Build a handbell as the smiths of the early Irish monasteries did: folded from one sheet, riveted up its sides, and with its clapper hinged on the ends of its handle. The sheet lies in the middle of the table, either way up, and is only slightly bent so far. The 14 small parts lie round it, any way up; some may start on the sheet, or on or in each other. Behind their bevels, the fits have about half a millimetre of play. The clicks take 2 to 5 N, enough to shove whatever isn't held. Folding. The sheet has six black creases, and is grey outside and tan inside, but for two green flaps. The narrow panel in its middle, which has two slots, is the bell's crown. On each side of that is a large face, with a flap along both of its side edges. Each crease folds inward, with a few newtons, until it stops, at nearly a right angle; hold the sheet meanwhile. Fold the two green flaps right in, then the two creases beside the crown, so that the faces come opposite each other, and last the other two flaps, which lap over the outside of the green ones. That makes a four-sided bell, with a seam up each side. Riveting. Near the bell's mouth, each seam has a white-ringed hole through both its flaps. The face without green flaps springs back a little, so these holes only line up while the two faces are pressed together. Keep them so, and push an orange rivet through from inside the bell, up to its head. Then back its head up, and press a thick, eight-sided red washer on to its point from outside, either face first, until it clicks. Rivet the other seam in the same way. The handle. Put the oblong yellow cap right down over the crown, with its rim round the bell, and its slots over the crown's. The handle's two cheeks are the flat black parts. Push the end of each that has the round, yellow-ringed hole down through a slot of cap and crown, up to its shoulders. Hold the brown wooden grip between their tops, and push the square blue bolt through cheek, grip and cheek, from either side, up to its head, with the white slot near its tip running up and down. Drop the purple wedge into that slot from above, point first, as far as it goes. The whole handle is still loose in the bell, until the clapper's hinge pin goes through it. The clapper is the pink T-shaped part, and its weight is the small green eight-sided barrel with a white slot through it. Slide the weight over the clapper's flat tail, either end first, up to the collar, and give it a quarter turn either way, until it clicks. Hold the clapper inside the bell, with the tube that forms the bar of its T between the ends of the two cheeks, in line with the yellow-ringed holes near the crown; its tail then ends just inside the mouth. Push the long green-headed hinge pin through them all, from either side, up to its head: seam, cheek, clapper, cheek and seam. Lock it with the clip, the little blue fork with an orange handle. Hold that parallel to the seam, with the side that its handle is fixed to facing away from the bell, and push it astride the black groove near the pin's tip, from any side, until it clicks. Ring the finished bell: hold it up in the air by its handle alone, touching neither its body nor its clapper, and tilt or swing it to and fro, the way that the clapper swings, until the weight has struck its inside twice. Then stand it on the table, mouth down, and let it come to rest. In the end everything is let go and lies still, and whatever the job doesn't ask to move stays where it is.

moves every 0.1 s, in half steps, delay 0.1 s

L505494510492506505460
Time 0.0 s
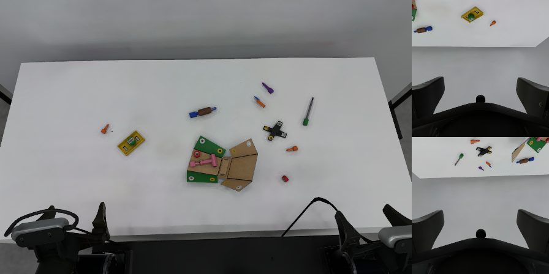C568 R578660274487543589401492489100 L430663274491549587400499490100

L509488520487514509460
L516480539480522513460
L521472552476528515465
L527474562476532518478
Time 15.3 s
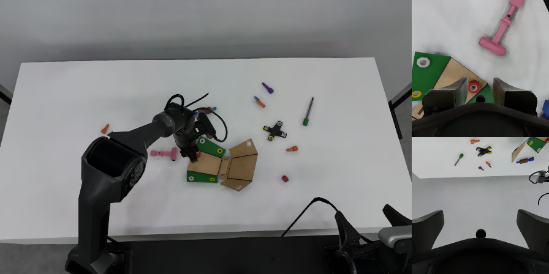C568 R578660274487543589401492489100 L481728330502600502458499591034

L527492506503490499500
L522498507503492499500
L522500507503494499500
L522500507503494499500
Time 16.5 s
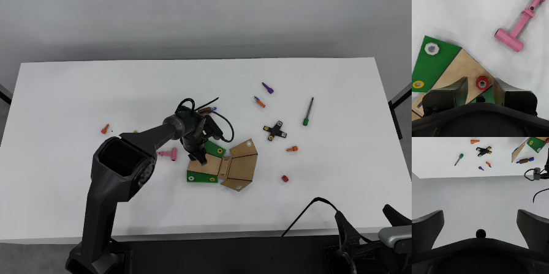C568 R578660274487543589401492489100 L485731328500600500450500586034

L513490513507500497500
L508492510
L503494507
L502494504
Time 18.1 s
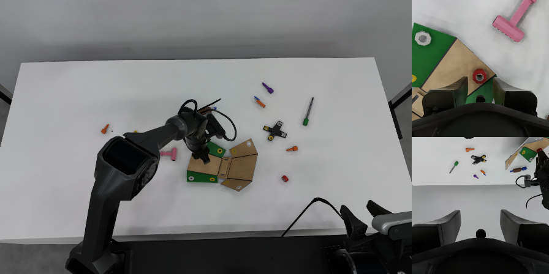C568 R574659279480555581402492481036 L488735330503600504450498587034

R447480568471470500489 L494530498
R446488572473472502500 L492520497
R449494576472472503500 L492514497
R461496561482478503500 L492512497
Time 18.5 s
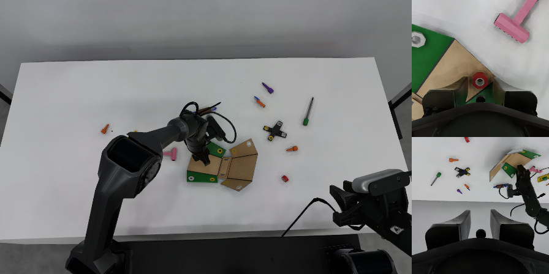C568 R566659288469568566406487469025 L488737330503600504450498587034

R461502561482480505500 L492512497
R461510565482482505500 L492512497
R463512569482484505500 L492510497
R462518571481484507500 L494506498499502502465
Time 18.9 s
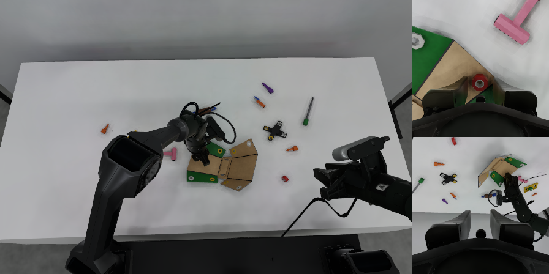C568 R559661297460576552410481460025 L488738330502600503451498587034

R460524569481484507500 L497506498499500502465
R457530570483482508500 L498504499499500502480
R458538568483484508500 L498502499499500502480
R461542568485484509500 L498502499499500502480
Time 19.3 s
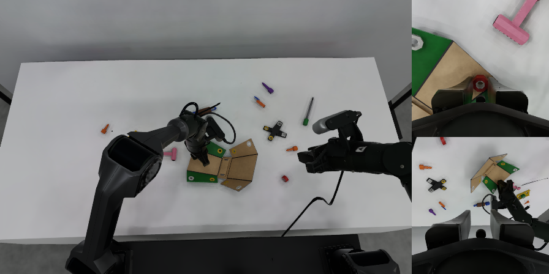C568 R553667308454581537415472456025 L488738330502600503451498587020

R462544566484486511500 L497502498
R463550562485488509500 L498502496
R464554560485490509500 L498502496
R466556557486490510500
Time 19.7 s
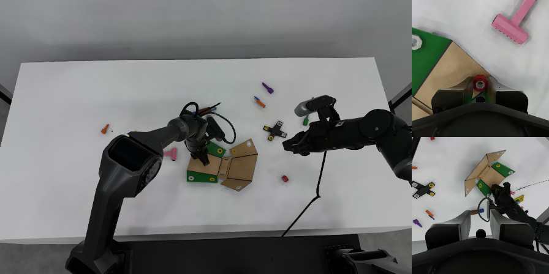C568 R547676318448582523420462454025 L488738330502600503451498587020

R466560552486490510500 L499486497
R467564548486490510500 L499470497
R468566546487492509500 L500458496
R469568542489494510500 L488450507499496497490
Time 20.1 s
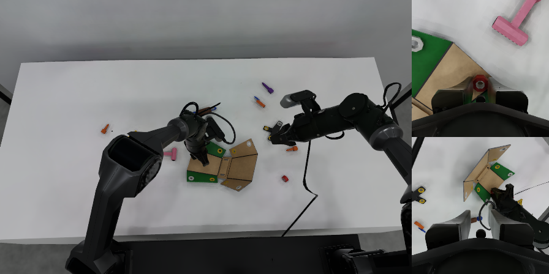C568 R542688325443581512424454454025 L487738330501600502452499587020

R471570538489494510500 L478448519502490497490
R470572535489494510500 L471452527502488497490
R472572529490494508500 L452464534501482498490
R472570525490496508500 L440476538501478498490
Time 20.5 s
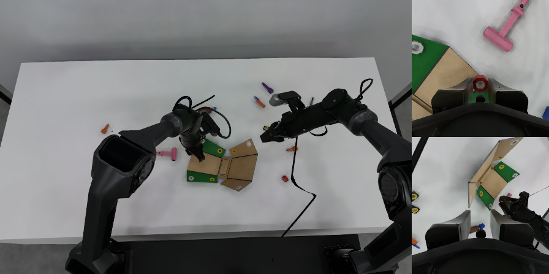C568 R538701331439579504427447456025 L483733332501600502448499585020

R474570522490496508500 L432482542502474497490
R480548516494496506500 L451484532502482497490
R481538511 L452486531502482497490
R477536509500498504500 L447490530502480497490
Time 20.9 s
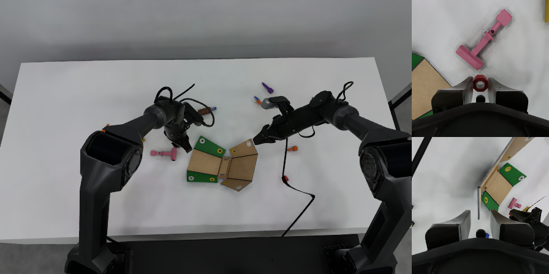C568 R534713333437578498430442459025 L471732338500600502437498578020

R474540507 L435494534502476497490
R480528506 L452494526502482497490
R488512507 L461512520502484497490
R494502506 L469528516502486497490
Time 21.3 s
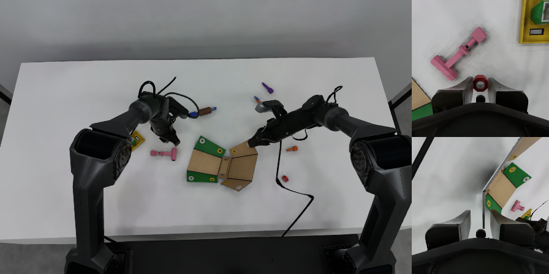C568 R531719333437577497430441459025 L461733342500600502429498571020

R497498505 L482530513502490497490
R497498505 L497524512505494496490
R497498505 L505514510505496496490
R498498503 L511508509
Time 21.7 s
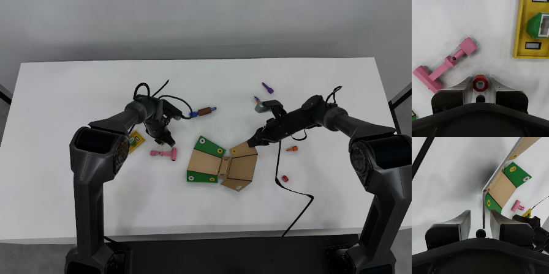C568 R531719334436577497430441459025 L457739342499600501426499568020

L510502506
L510502506
L510502506504498498514
L510502506504498498510
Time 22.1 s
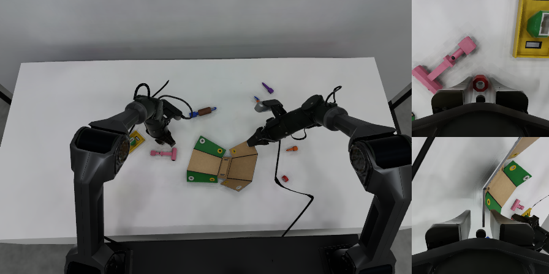C568 R531718334436577498431441458025 L457739343499600501426499568021

L510502506502498497507
L508496505
L508498505
L505498503
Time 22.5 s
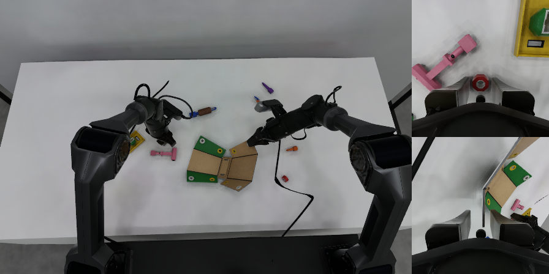C568 R531718334436577498431441458025 L457740343500600502426499567030

L504498500
L503498499
L503482499
L503466499
L501452498
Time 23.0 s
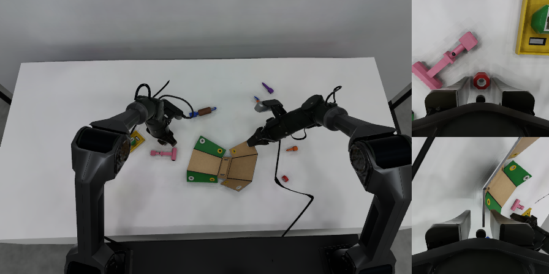C568 R531718334436577498431441458025 L458740343501600503426499567030

L501444498
L519432500506506499500
L536426504511510498500
L532440502511510498500
